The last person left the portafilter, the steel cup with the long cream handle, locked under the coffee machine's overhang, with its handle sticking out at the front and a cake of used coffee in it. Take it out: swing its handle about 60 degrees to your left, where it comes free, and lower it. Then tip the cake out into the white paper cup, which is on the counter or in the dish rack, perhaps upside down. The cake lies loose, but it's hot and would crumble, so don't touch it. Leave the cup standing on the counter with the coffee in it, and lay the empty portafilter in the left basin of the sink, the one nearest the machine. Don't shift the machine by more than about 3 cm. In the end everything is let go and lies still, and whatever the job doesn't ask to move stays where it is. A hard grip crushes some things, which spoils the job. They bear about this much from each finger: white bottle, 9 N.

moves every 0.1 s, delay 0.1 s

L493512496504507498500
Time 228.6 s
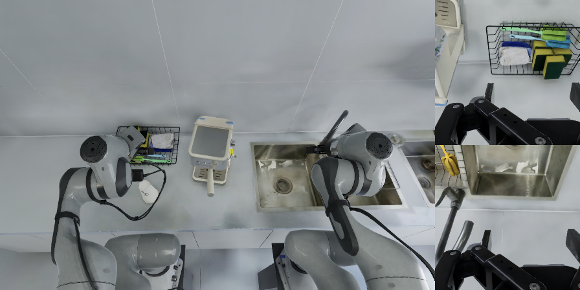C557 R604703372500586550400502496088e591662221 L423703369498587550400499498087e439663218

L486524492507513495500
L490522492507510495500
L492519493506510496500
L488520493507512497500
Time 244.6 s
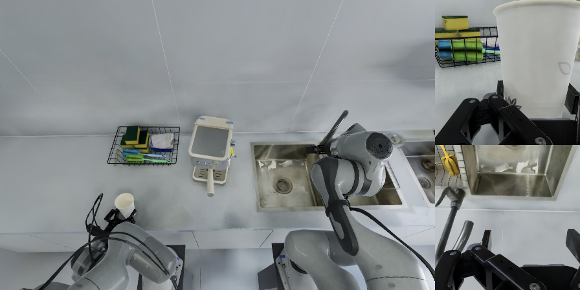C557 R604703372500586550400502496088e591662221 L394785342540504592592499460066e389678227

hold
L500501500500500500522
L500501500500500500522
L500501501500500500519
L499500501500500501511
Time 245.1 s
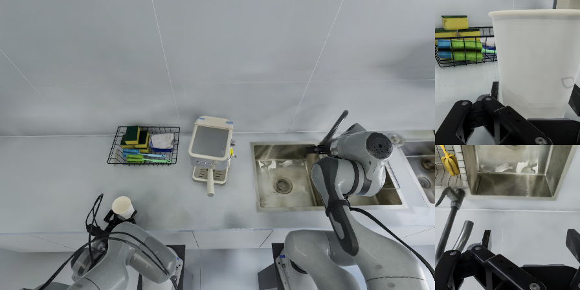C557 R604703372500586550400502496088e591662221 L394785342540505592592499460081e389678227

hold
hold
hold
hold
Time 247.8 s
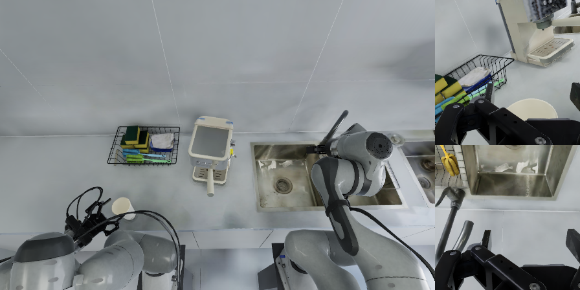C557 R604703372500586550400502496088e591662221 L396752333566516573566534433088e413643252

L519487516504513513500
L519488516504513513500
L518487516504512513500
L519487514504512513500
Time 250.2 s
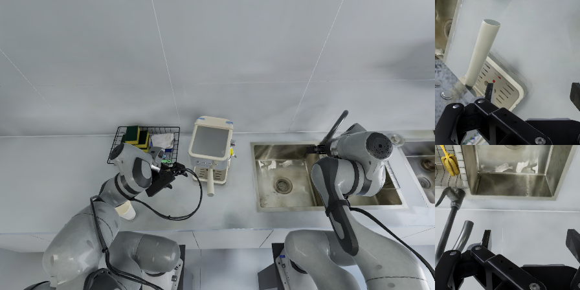C557 R604703372500586550400502496088e591662221 L462748357547588506420546462088e427644243

L533506504504513513500
L530505505504512512500
L525504504504509510500e512492515
L519502503503507508500e512495510
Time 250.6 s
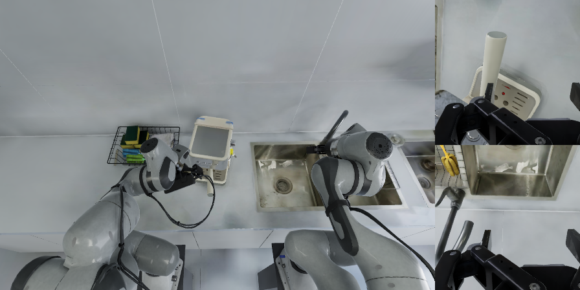C557 R604703372500586550400502496088e591662221 L475751358532595503407532480088e429640250

L511499503502504504500
L508499504501503503500
L508501503502504504500
L512500502502504505500
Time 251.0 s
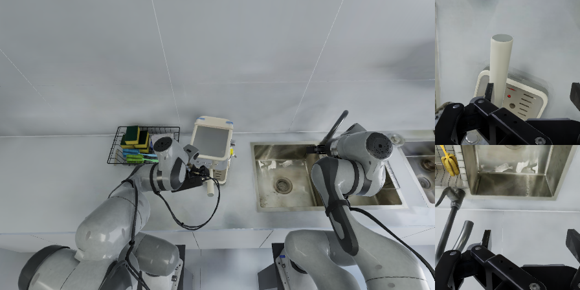C557 R604703372500586550400502496088e591662221 L480753359524597503404524488088e432639253

L510499502501503504500
L507499502501503503500
L507499502501503503500
L508500502502502503500
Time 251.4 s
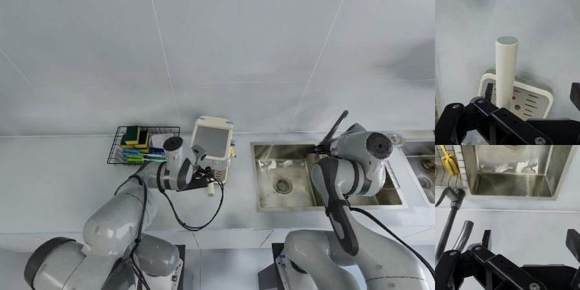C557 R604703372500586550400502496088e591662221 L483753359520598503402520493088e434638255

L508499503502502502500
L505499502
L502498502
L501497502
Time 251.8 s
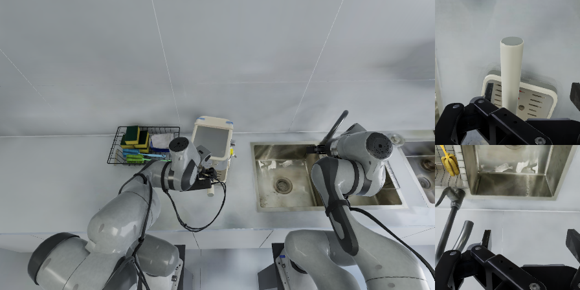C557 R604703372500586550400502496088e591662221 L485754359518598504402518495088e435637257

L501497502
L501498502
hold
hold
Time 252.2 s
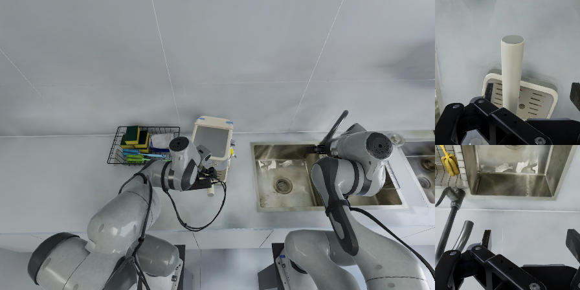C557 R604703372500586550400502496088e591662221 L485753359518598504402518495088e434637258

hold
L503504501498501493500
L506508501497501485500
L507513501497501481494
L508513500498501482494
L511510500499500482492
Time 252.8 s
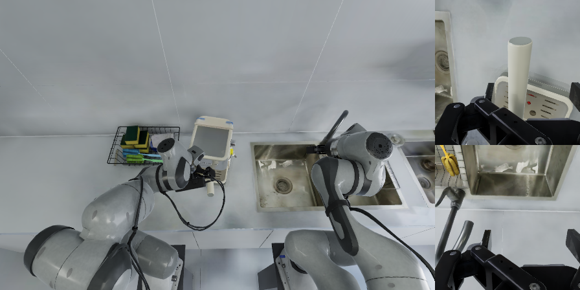C557 R604703372500586550400502496088e591662221 L487757360537593501407537495084e431636262

L509510502500499481500
L508510501502499482490
L508510502504498482493
L508509502506496483487
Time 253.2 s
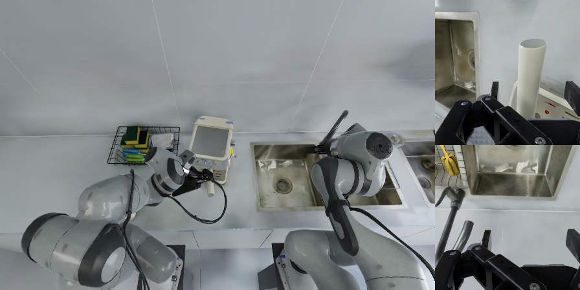C557 R604703372500586550400502496088e591662221 L491761360559580503420559495074e426635270

L507511502506495483493
L504506501504497490494
L504505503504498491493
L506503503504497490492
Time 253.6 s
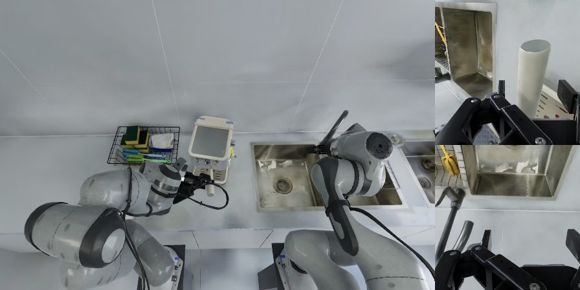C557 R604703372500586550400502496088e591662221 L493764361574566512434575496062e426635278

L505507501505496489494
L506506501503499495492
L507502503501500498492
L507503503500500500494
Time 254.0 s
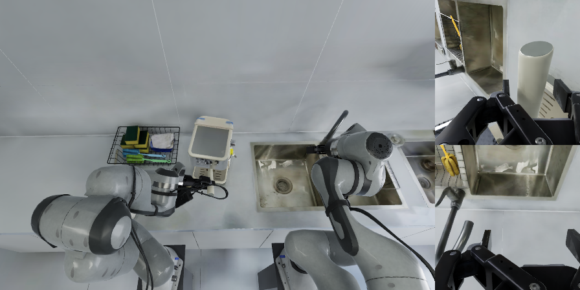C557 R604703372500586550400502496088e591662221 L495766361579559516441581497047e428635283

L505503502
L503501501501500500460
L501498501501500499460
L500499501500500499460
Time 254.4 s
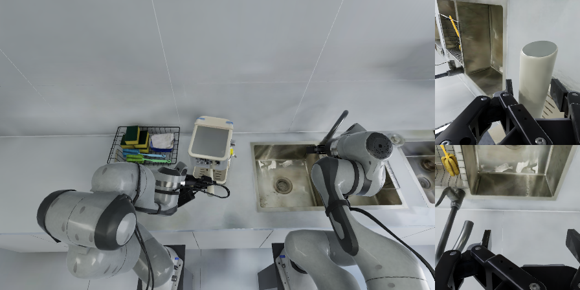C557 R604703372500586550400502496088e591662221 L496767361579559516441580497040e429634284

L500499500500499499460
L500499501500499500469
L500500500501500500469
L499500500500500500469
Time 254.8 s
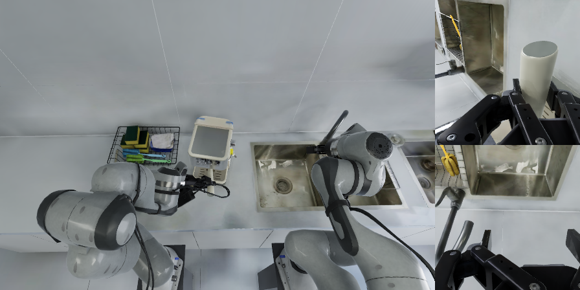C557 R604703372500586550400502496088e591662221 L496767361579559516441581497032e429634284

hold
hold
hold
hold
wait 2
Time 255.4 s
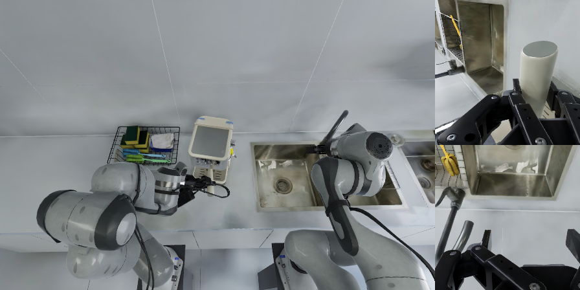C557 R604703372500586550400502496088e591662221 L496767361579558516441581497032e429634285

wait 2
L492500500500508500490
L483500500500516500490
L477500502500520499490
L479500503500519499490
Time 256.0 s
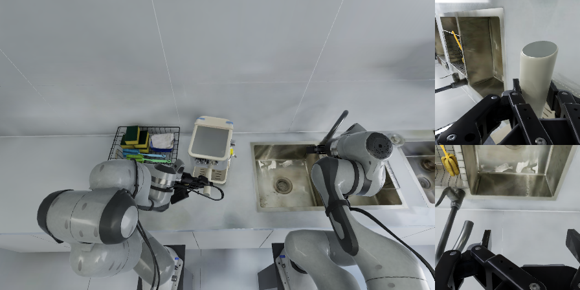C557 R604703372500586550400502496088e591662221 L491767361581559505441581506032e430635287

L482501504500519500490
L481500506499519500490
L481500507499519500490
L481501508500519500490
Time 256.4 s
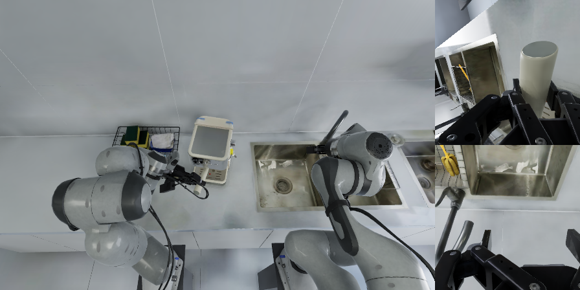C557 R604703372500586550400502496088e591662221 L483767362579558482445581522032e436636298

L482501510500519500490
L483500511500519499490
L484499513500519499490
L485498514500519499490
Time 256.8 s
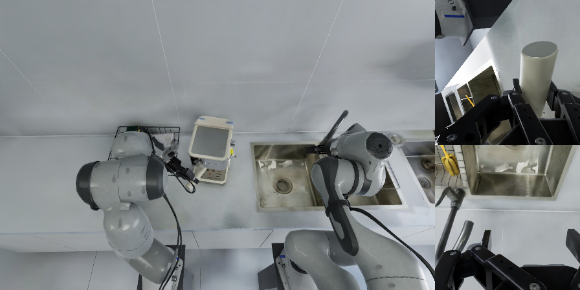C557 R604703372500586550400502496088e591662221 L474768366570559459454581537032e444641313

L487498515500519499490
L488498516500519499490
L490501514500517499490
L492503513499516499490
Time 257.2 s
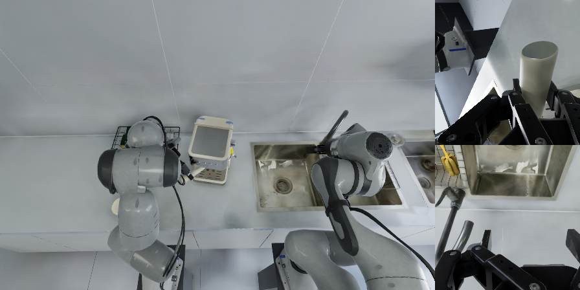C557 R604703372500586550400502496088e591662221 L468769371556559442465581548031e450648324

L497512508500508499490
L501519504
L489511494500501500490
L475499489499503502490
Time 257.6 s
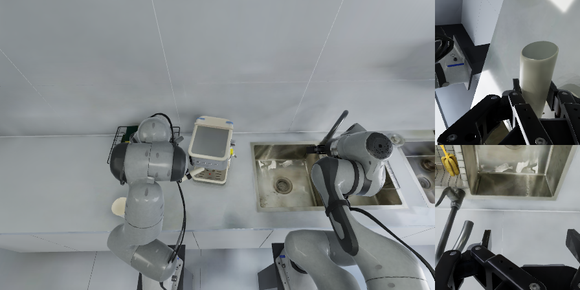C557 R604703372500586550400502496088e591662221 L465775372551558437468581549031e452652330

L467491488499504503490
L469491486498503502490
L471495486498504502490
L471496487498504503490
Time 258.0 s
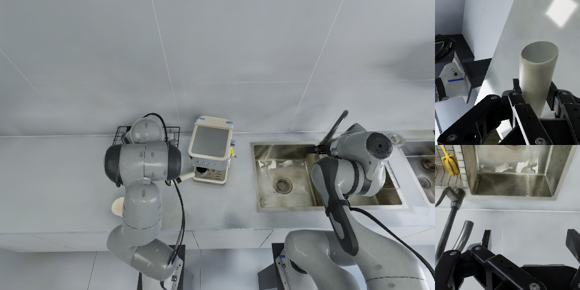C557 R604703372500586550400502496088e591662221 L450773366546559433466581548031e449651329

L471493487498503504490
L472490487498503504490
L474490488498503504490
L472483487496502509490
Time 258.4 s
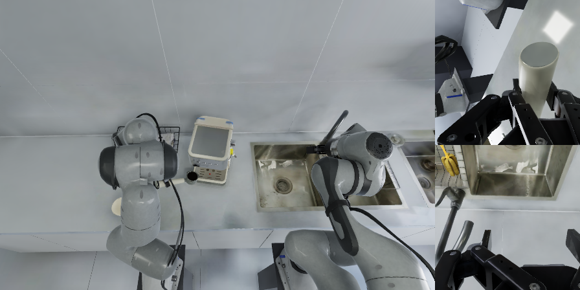C557 R604703372500586550400502496088e591662221 L437770360539560429462580546031e446649326

L470476484495502513490
L469469484495503514490
L470468483494502515490
L470471484493502515490
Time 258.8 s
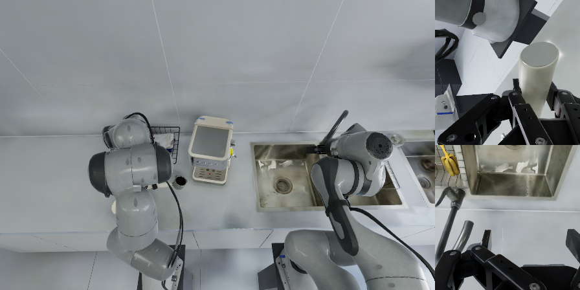C557 R604703372500586550400502496088e591662221 L423759353524559423445574540031e443645320

L470471484493503515490
L469470485494502515490
L469469485494502515490
L484482491497501508490
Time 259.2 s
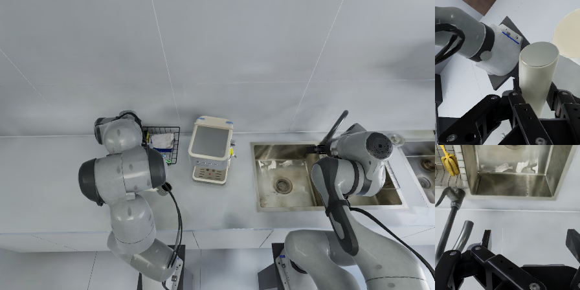C557 R604703372500586550400502496088e591662221 L411749346511555417431564534031e441642315

L498495498
L505501501
L503500501
L503499502
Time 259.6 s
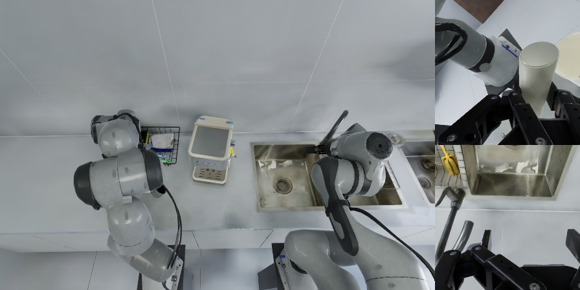C557 R604703372500586550400502496088e591662221 L408747344507554416429562533031e440641313

L503499501
L502499501
hold
hold
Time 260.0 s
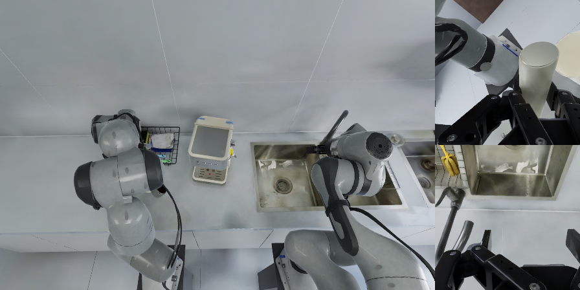C557 R604703372500586550400502496088e591662221 L409746345508554416429562534031e439641312

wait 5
L483486492499501506490
L467471485499501512490
L458463481500502514490
L460466480500501514490
L465478482499502514490
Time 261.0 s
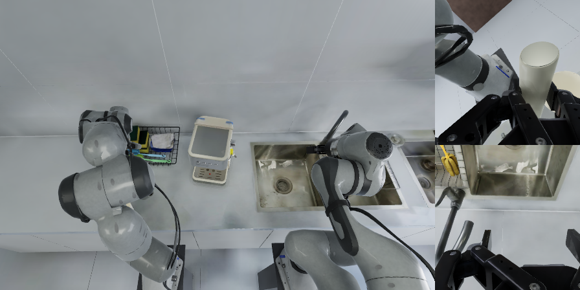C557 R604703372500586550400502496088e591662221 L396735339498553415420550533031e434638304

L470485486499502513490
L473487487499502511490
L471487486499501511490
L469488485500501513490
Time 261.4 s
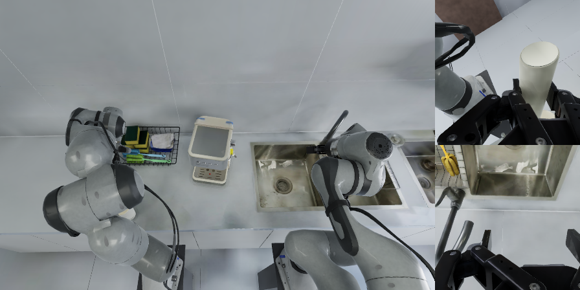C557 R604703372500586550400502496088e591662221 L383728332487549414413536534031e430636297

L471490486500502512490
L479491489498502514490
L485492492497501517490
L500497498496502518490
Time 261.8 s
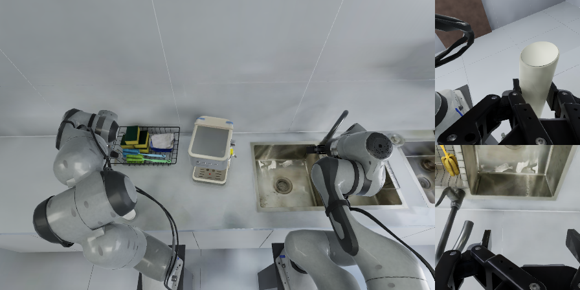C557 R604703372500586550400502496088e591662221 L372723326476542413407516534031e428636293

L511500503496501518490
L516501505496501517490
L514500505495501517490
L513501503497500514490
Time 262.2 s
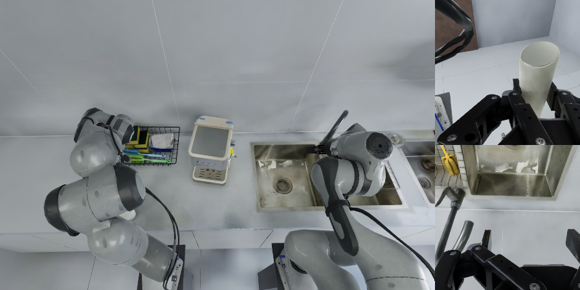C557 R604703372500586550400502496088e591662221 L377723328466530411406497534031e432636298

L512501503498500511490
L511501503498500509490
L510501502498500509490
L511502503498500508490
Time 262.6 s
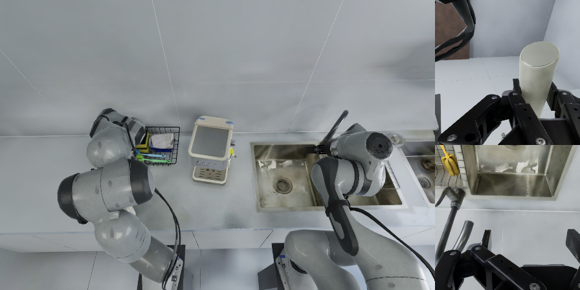C557 R604703372500586550400502496088e591662221 L382723329463520409408484535031e436637304

L511501504498500508490
L511500504498500508490
L510501503498500508490
L511501503499500508490
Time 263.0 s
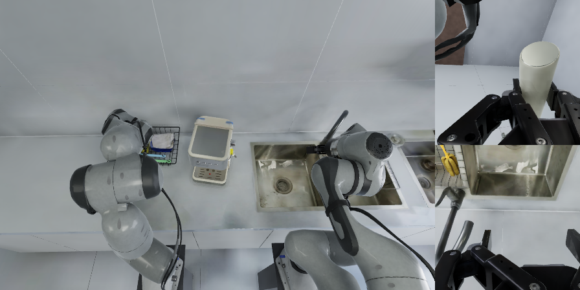C557 R604703372500586550400502496088e591662221 L386723330461512409410475535031e440639309

L510501503499501508490
L506501502499501504490
L505501501499500504490
L505501501499499505490
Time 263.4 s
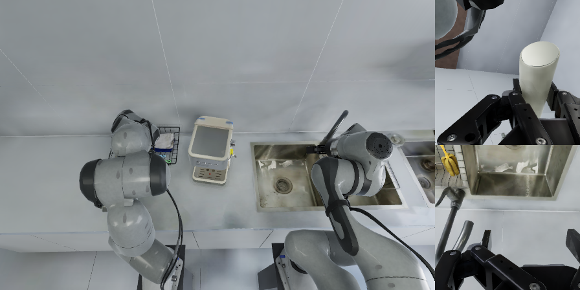C557 R604703372500586550400502496088e591662221 L390724331459507409413468537031e444641313

L506502502499500505490
L507503503499501505490
L507502502499501505490
L506501501499500505490
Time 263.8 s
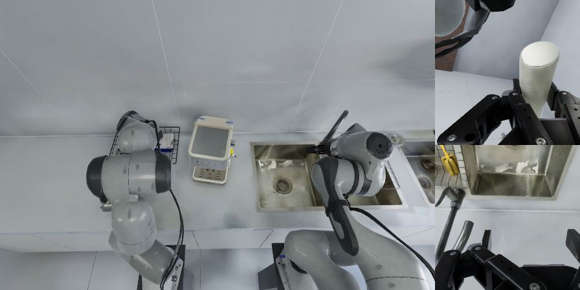C557 R604703372500586550400502496088e591662221 L392724332459502409415462537031e446643316

L504501501499500504490
L502501501
hold
hold
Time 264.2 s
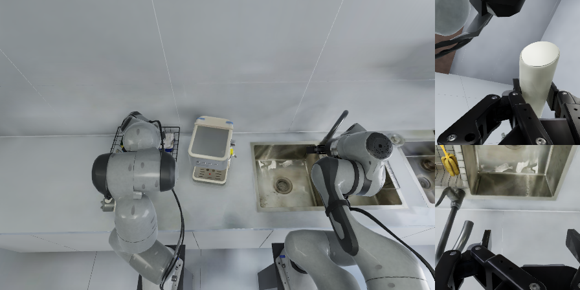C557 R604703372500586550400502496088e591662221 L394725332459499409417460538031e448643317

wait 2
L497493499502500492490
L495485498504500484490
L492480497507500481490
L492480496506500482490
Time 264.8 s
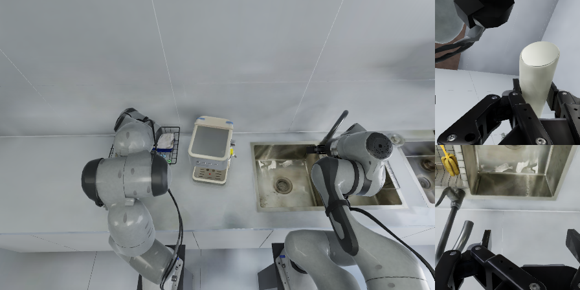C557 R604703372500586550400502496088e591662221 L393721332460510409411471536031e443640311

L506488500504502484490
L520491503503503484490
L533496505503503487490
L535499504503503490490
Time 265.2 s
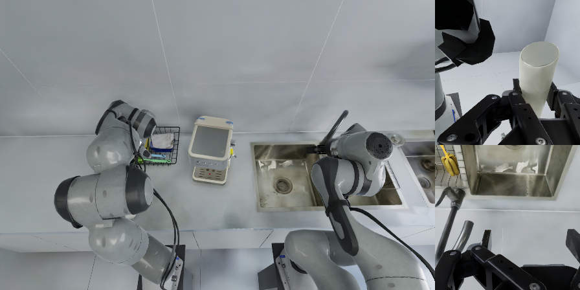C557 R604703372500586550400502496088e591662221 L397716332463526411407491536031e435636298

L536502504502503491490
L523501503501502494490
L522500503502501494490
L527501503503501491490
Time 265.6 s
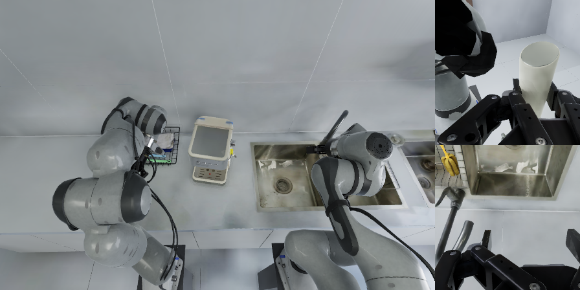C557 R604703372500586550400502496088e591662221 L410717334464534413408502539031e435635295

L537501505504503490490
L524500503502502494490
L523502503502501494490
L528502504502502491490
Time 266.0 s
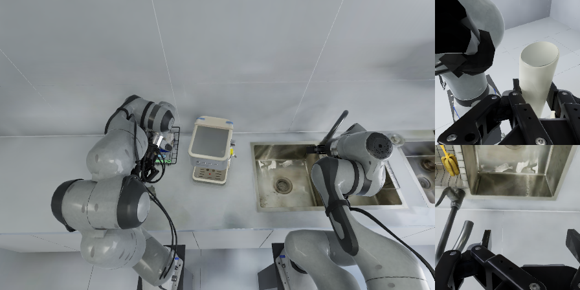C557 R604703372500586550400502496088e591662221 L421717336465541416410509542031e435635293

L538501506503503490490
L525499503502502494490
L522502502502501494490
L528503503503501493490
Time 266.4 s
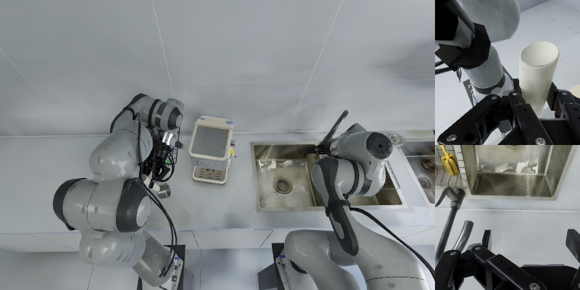C557 R604703372500586550400502496088e591662221 L433717338468548418412518545031e436635293

L538502504503502492490
L525500503502502495490
L522502504501500496490
L528503504502500495490
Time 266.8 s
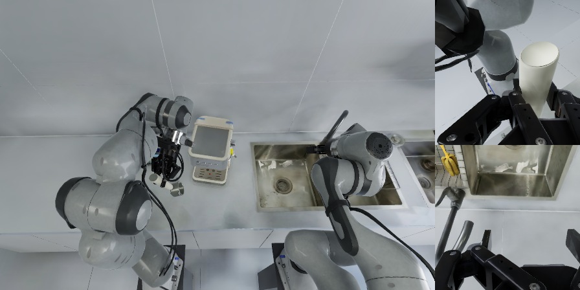C557 R604703372500586550400502496088e591662221 L444718339471553421415524548031e437635292

L538504505502501494490
L526502503501501497490
L523503503501498498490
L528504503501498497490
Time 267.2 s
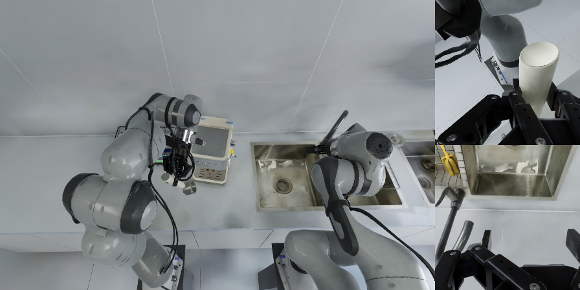C557 R604703372500586550400502496088e591662221 L456719341473557422417528549031e440635294

L538504503502499497490
L526503503
L524504503500499499490
L528504503500497499490
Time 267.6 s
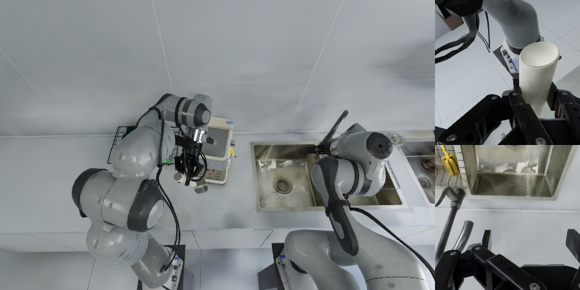C557 R604703372500586550400502496088e591662221 L468720342476559423418530548031e444636297

L538505503501497500490
L526504503
L524503502500498499490
L528503503501497499490
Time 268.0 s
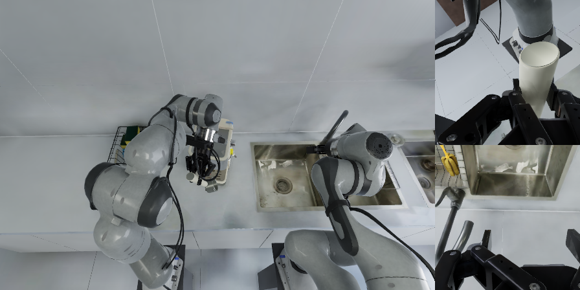C557 R604703372500586550400502496088e591662221 L480722343478559422416529546031e449637300

L538505503
L526505502500500500490
L524504502500498500490
L527503504501496499490
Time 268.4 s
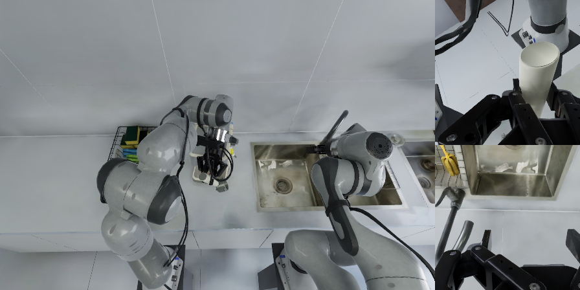C557 R604703372500586550400502496088e591662221 L492724345480559422415529544031e455639304

L538504503501497500490
L527505502
L524505503500499500490
L528502503501497499490
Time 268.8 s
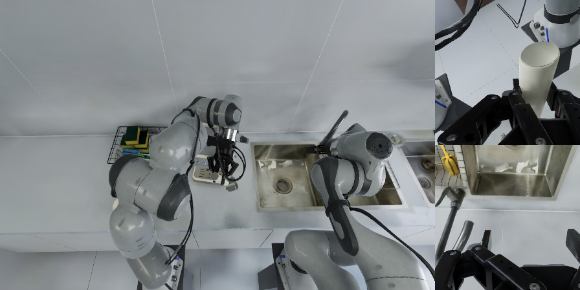C557 R604703372500586550400502496088e591662221 L504726346482560422414529542031e460642307

L538503502501497499490
L526505501
L524505503500498500490
L528502504501497500490
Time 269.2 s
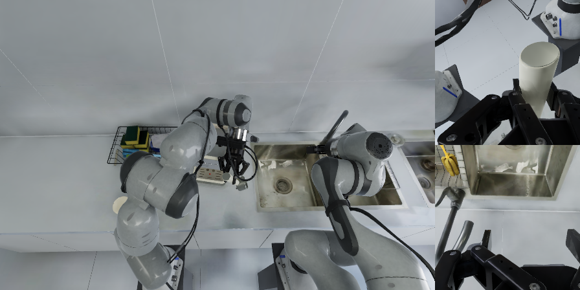C557 R604703372500586550400502496088e591662221 L515727346484560422413529540031e465644310

L538503503501497500490
L527505501
L524506503
L528504505501497499490
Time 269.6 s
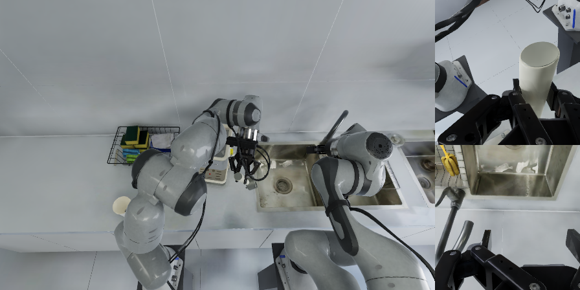C557 R604703372500586550400502496088e591662221 L526729348486561422412528538031e470648313

L538506505501497499490
L525506502
L521508506501498500490
L526508508501496500490
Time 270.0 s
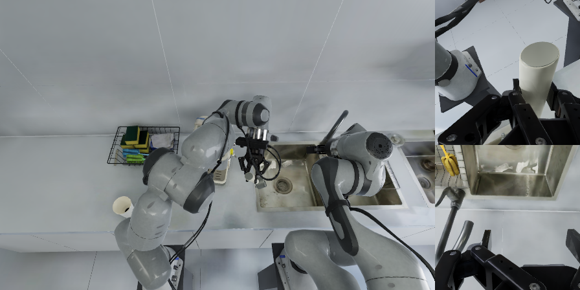C557 R604703372500586550400502496088e591662221 L538732350489562422411528535031e476654318

L534512509501496500490
L533518510501497500490
L529519514503496499490
L527516514503496499490
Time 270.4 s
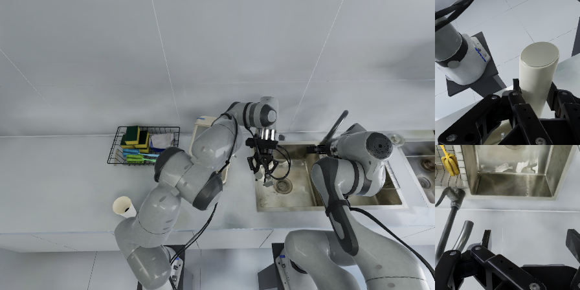C557 R604703372500586550400502496088e591662221 L551739354493564423409527531031e482661322

L525518514502496500490
L525522516502496500490
L524524518502496499490
L515513512502497499490
